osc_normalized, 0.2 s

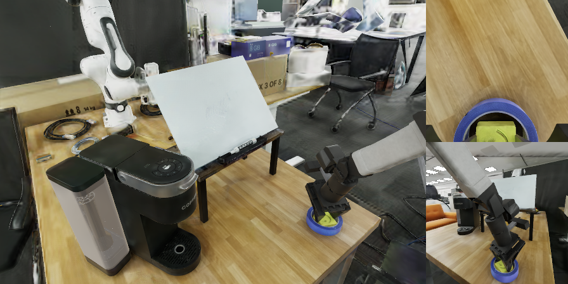R 349 -232 21, 32 -25 -91, -61 -79 1, 46. Camera 221 394 634, 59 -63 -51, -74 -67 -4

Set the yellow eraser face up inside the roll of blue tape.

[-0.003, 0.001, -0.004, 0.000, 0.000, 0.000, -0.07]
